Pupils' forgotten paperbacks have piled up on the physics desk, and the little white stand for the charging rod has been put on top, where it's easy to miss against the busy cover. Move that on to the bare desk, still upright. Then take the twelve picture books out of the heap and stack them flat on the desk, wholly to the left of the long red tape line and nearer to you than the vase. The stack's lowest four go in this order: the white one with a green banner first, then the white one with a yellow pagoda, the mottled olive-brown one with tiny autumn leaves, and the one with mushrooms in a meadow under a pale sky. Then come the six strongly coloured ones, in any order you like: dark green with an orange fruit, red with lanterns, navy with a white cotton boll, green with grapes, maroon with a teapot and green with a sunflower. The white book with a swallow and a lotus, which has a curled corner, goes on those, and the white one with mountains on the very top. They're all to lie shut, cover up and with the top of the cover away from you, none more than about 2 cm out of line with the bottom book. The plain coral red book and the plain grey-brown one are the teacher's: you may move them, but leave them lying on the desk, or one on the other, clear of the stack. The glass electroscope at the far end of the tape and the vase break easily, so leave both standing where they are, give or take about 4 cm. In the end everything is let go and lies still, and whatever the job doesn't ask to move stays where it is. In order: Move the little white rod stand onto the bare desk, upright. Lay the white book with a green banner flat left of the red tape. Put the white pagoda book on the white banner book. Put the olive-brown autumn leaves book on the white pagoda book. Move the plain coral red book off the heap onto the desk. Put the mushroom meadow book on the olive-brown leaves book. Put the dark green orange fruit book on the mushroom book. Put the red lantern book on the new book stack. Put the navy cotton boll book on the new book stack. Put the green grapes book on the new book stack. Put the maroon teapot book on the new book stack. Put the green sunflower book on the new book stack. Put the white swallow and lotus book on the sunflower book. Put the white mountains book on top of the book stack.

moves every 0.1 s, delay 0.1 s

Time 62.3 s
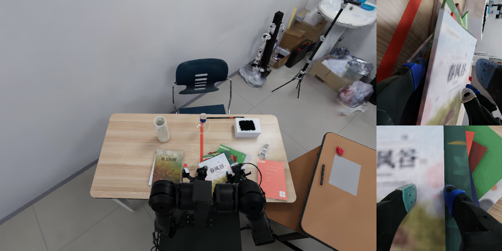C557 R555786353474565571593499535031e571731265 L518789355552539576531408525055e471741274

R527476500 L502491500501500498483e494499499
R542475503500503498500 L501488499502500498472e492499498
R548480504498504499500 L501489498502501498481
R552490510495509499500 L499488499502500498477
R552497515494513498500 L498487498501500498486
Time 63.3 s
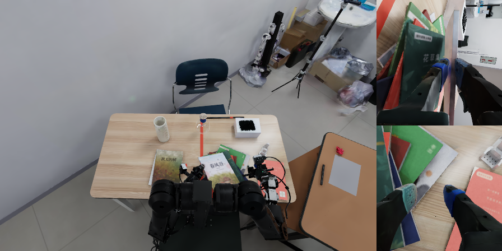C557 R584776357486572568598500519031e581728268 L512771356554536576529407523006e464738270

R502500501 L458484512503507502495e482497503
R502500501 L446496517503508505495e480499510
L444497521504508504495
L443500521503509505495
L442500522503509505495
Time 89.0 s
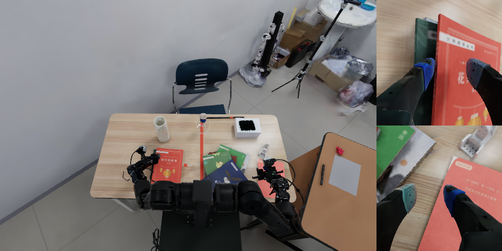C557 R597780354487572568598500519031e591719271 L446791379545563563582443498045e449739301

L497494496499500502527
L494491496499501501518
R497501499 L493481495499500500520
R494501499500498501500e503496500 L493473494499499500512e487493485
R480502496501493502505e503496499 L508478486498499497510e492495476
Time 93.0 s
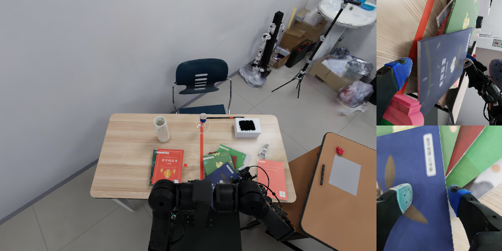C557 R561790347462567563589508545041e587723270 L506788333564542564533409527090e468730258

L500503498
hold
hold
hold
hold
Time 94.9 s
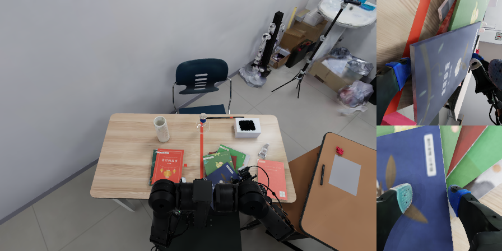C557 R561790347462568563589508545041e587722270 L515793336568543560534410526086e468736265

R501497502 L502496502501500498483
R511487506 L501495501501500498473
R521479510 L501493501502500497481
R519483509 L501494501502500498489e494500501
R520489509500501498500 L500496500501500499481e494500501
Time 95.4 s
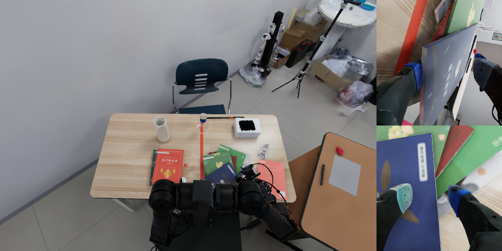C557 R567784350462567564589507545041e590720271 L516792336568540561531409526052e468736265

R525490510499502499500 L500496500501500499482
R528488514500503498500 L500495502502500498489
R527494515499510496495 L501494501502500497481
R526496518499515495495 L500494501502500498482
R523497519499517495491 L499491502502499498479
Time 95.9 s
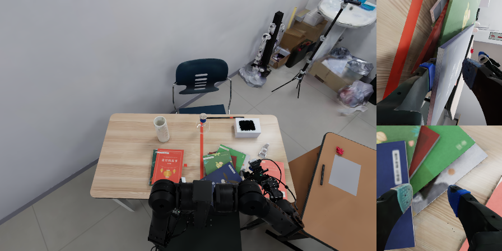C557 R579782355473571565594504534037e593718273 L515791337569538561530408524019e466735264

R519498518499516496493 L499487502502498497488
R509497512500510498495 L497476504503493496488
R503497507501505499500 L494468504502489496490
R500499503 L493475504501490497492
R500499502 L489476505501489497493
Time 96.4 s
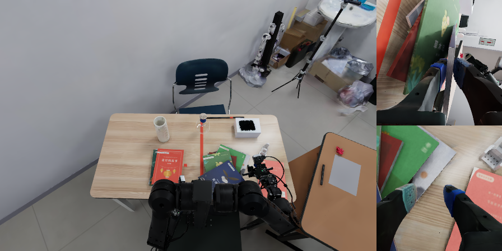C557 R585781359487573567598500519031e591720274 L515779339566530569523405520007e467732261

L483474507500486498494
L485476507501487498495
L480481507501488498495
L472486509500486499495e496492492
L466486511500485500495e495492493
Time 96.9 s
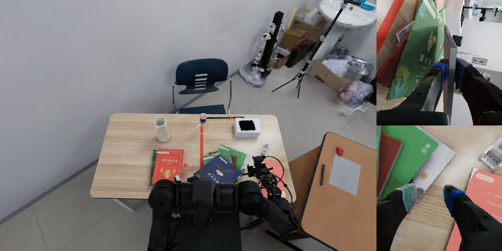C557 R585781359487573567598500519031e591720274 L505772343549532581517405527006e468728255

L467487509500487501495
L465488509499487501495
L462488511500486501495
L463487512500486501495
L463488511500485501495
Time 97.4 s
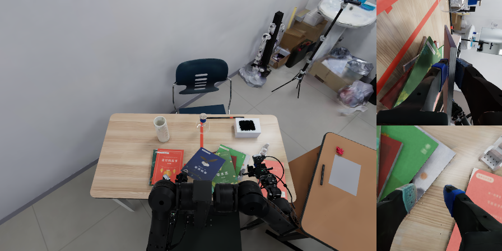C557 R585781359487573568598500518031e591720274 L490769347531536588515407533006e467726253

L463487511501485500495
L462488508499486500495
L462488505497487501495
L462486504497487501495
L463487501497487500495
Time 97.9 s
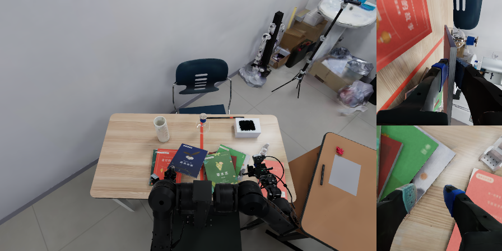C557 R585781359487572568598500518031e591721274 L469766350507544589509410543006e472726253

L463487499496487500495
L466487499496489500495
L476488501499493500495
L481488501499495501495
L483490499497496500495
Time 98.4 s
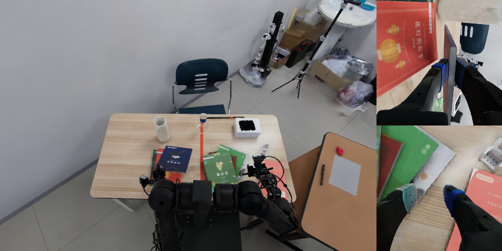C557 R585781359487572568598500518031e591721274 L455763348493554584503416554006e478728255

L484490500498496501495
L487490501500497501495
L490492501500498500495
L492492501500498500495
L493492502500499501495
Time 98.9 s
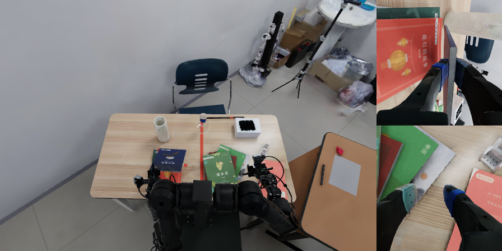C557 R585781359487572568598500518031e591721274 L449762347488559580500419559007e479730257

L496493502
L495493501500500501495e506506507
L495493500499500500495e506507509
L494493501500499500495
L498494503
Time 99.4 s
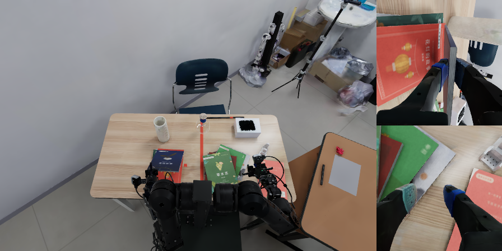C557 R585781359487572568598500518031e591721274 L446761346487562578500422562007e479732259

L500495502
L500495502
L500495502
L501495502
L501495502
L501495502
L500496502
L500496502
L500497501
L500497501
L500497502
L501497502
L501497502
L500497501
L500497501
L501497501
L501497501
L501498501
L501498501
L500498501
L500502501501499501507
L500506500501498501500
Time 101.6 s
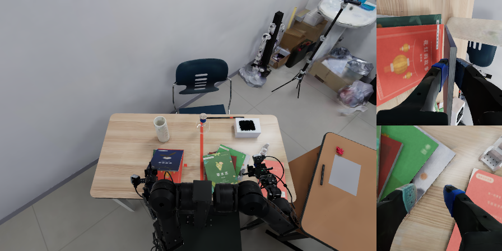C557 R585781359487572568598500518031e591721274 L445760347486561578501421562007e480732260

L501515498499496502500
L502521496498495503500
L503526491495496501500
L503528487493498500500
L501535481488498499500
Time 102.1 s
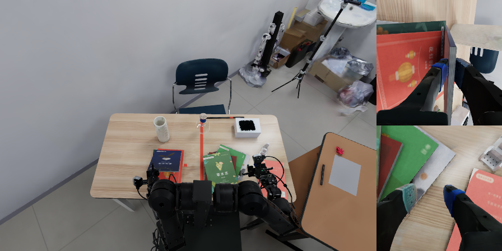C557 R585781359487572568598500518031e591721274 L445767346479561577502422562008e481731259

L501539478486499498507
L501540480485499499514
L501541482484500499500
L501536489487500499500e489506505
L499529496489500501500
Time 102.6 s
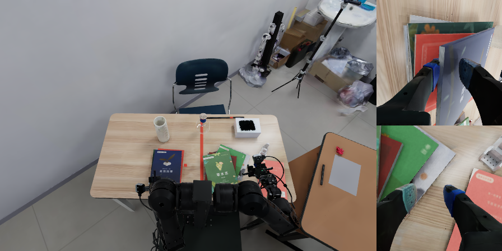C557 R585781359487572568598500518031e591721274 L446784338479576561500438578023e480732260

L500522498492501500512
L500517497493500500510
L499506501497500500523
L500497508500501500518
L500493506500500500527
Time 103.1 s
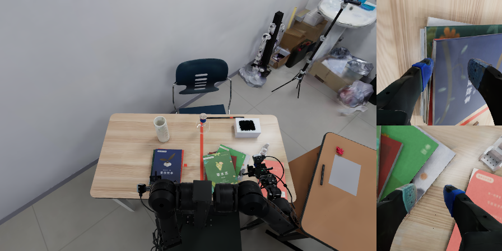C557 R585781359487572568598500518031e591721274 L445790338479582554500445583050e478734262

L501492502500500500518
L501487497500500500525
L501482492499500500516
L506476493500503500515
L511474496502505499507
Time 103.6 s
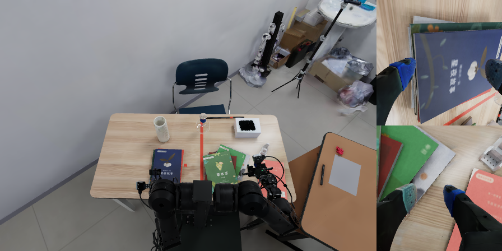C557 R585781359487572568598500518031e591721274 L447782338480581556501443582084e477733261

L521482504504509498500
L531493509505513498500
L527499507504511498500
R492500499501500501500 L526501506504511498500
R484501499502500501500 L530500510505513498500
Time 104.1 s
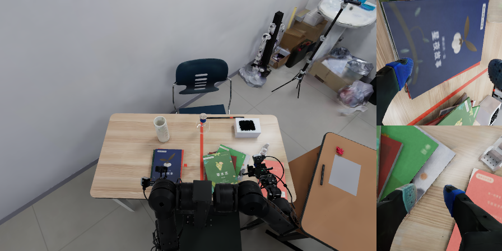C557 R584781360487572568598501518031e590721274 L458776343492575566513435575088e476731258

R483502498 L529502508504512497500
R475504495503500502500 L526502507504511498495
R467504495504500503500 L527502509504511498495
R459506492504500504500 L530501510504512497495
R465511494504500503500 L532500512506513497495
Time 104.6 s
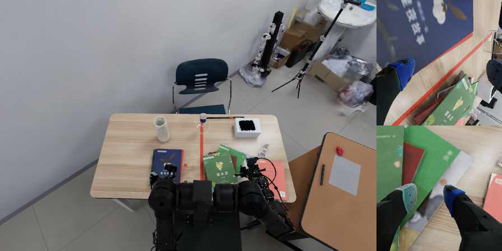C557 R572782359487567573599502516031e586725272 L472776348510569572524428565083e474731258

R468517495503500503500 L534500514507515498500e485507508
R477516496 L528501511505512498500e485506508
R489516499 L527500512505512499500
R496517501 L531499513506513498500
R498515500 L528499512506512498500
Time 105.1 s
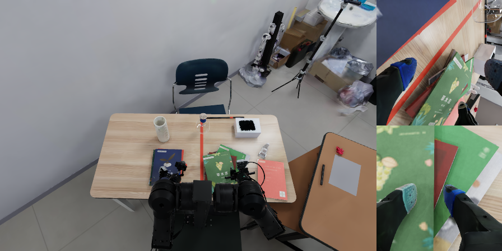C557 R562788359485564575599504516031e580730272 L488776354530559575534420550079e469734263

R496510499 L528500512506512498495
R496507499 L531500513506514498495
R496506499 L528500512505512498500
R492505497 L527501514506512499500
R487504496 L529504513506512499500
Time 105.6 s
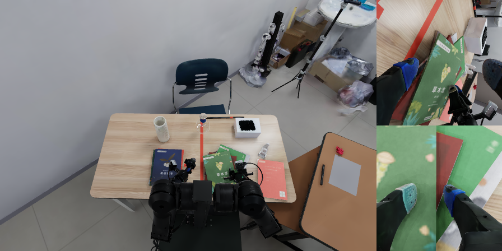C557 R560791359485563576599504516031e578732273 L502775360548550572539414533075e468739270

R487503495 L523503510505509499500
R489503495 L513510507503505499500e496505514
R489504495 L508517505e497504512
R488505494 L504520503499502501500
R490505494 L503514503
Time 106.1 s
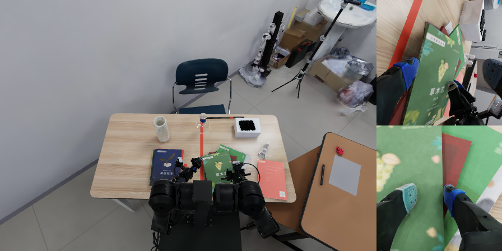C557 R557791359486563576599503515031e576733273 L509781363556546570541412525075e467741277

R494504495 L502511503
R495503495 L501510502
R496502495 L501510501
R496503495 L502509501
R497502496 L503508500
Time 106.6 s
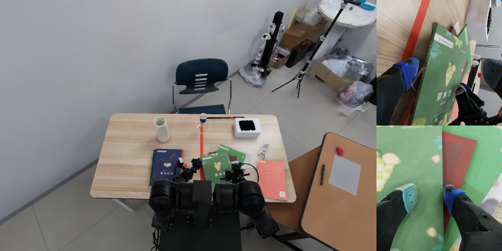C557 R556791359486563576599503515031e576733272 L509785364556546569542413525075e467742279

R497502496 L503506500
R498500496 L502503500
R499499496
R499500496
R499501497
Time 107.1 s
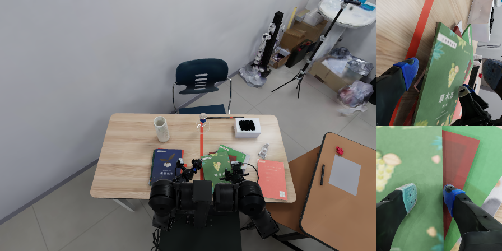C557 R555791358485564576599504516031e576733272 L510787364556546569542413525075e468743280

R500501497
R500502497
R500502497
R500502497
R500502497
R500502497
R500502497
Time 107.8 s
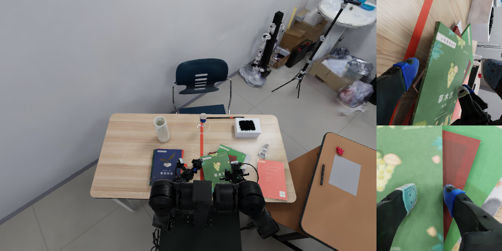C557 R555791358485564576599504516031e576733272 L510787364556546569541412525075e468743280

hold
hold
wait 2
L503504499
L505508497
L510513496
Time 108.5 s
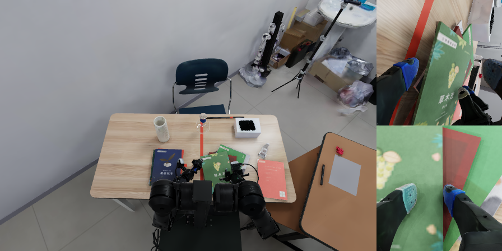C557 R555791358485564575599504516031e576733272 L511788364556546569541412525075e469743280

L512515497
R500501500 L516511502
R500502500 L517505507
R500502500 L518500510e503503514
R499502501 L517500511e502503515
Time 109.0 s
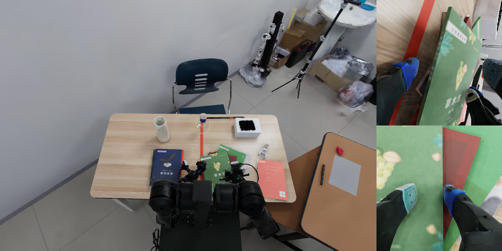C557 R555791358485564575599504517031e576732272 L518793365555546569541412525075e472744283

R499501501 L512499508501501499493
L505499506501500499492
R508491500 L503496502502500498481
R516482500 L501494501502500497484
R532474501 L499494499502500496474
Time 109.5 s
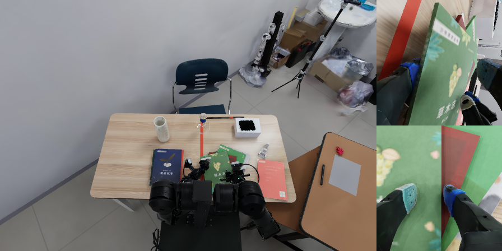C557 R559789357485565575599504517031e578730271 L521792367557544570540411523054e473744286

R541473501500502499500 L498493499503500495481
R546481499497508498500 L497492499503500495472
R543489498495512498500 L496494498502500496481
R536496497494514497500 L495491498502500496478
R532498497494514497500 L494489498502500496487
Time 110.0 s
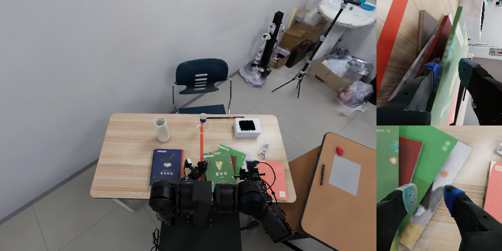C557 R579782355497570572600501502031e585724268 L522788367560536571532407519014e472744285

R517499498496508499500 L490477499502499498487
R508499500498504499500 L485469499500499500492
R502499501 L480461499501500499493
R500498502 L475462499
R500498502 L464471502502502500500
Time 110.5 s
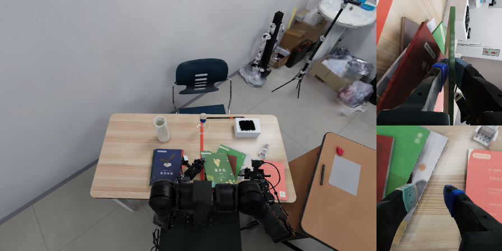C557 R584782354504573568600500495031e585723268 L515774367561534572530407519006e467743281

R500498502 L454481504504504501500
R500499502 L442493506503504503496e480496500
R500499502 L439496507503505503496e483496504
R500498502 L438498508503503502496
R501498502 L439498508503504503496
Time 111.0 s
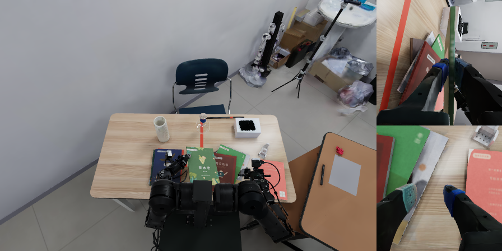C557 R584782354504573568600500495031e585723268 L491770370566533567533406513006e459741282

R500499502 L438495511504504503496
R500499502 L439493513505504502496
R500499502 L438492513505503501496e492502537
R501498502 L438491514505503501496
R500498502 L443492514504502504496
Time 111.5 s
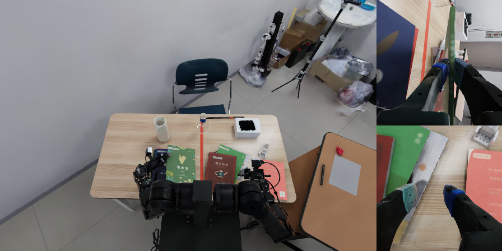C557 R584782354504573568600500495031e585723268 L463770374572532562537407505006e454741294

L448494512504502507496
L462497508503501511496e485490521
L474500506502499512496e494495511
L488497505503499507496
L495497502
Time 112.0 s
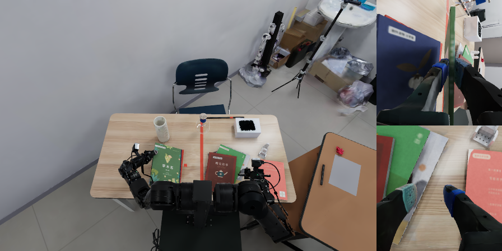C557 R584782354504573568600500494031e585723268 L448772377568541561550414501006e448738304

L496496502
L496496502
L496496502
L496496502
L496496501
L497497501
L498498500
hold
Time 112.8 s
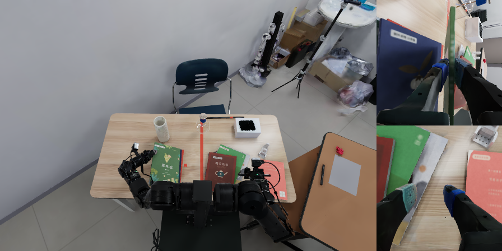C557 R584782355504573569600500494031e585723268 L448771377568540562550414501006e448738304

hold
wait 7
L500504501500500500507
L500508501
L498516501500498502500
L497520502501497504500
